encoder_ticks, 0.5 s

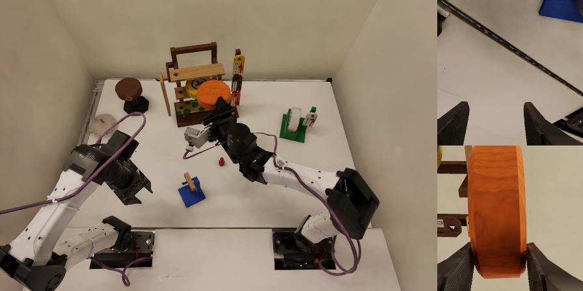R joints 51 84 53 29 22 -89, 358 -15 317, 87 49 -3, 3 1 100, 34. L joints -27 56 64 -88 2 -71, 105 211 209, 15 -11 -98, 68 -71 18, 40. Camera -166 -8 964, 50 -1 -86, 0 -100 1
2631,3003,2652,2381,2301,1035,34,1746,2683,2779,1042,2070,1238,40

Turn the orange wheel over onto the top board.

2570,3072,2731,2375,2181,1185,0,1746,2683,2779,1042,2070,1238,40
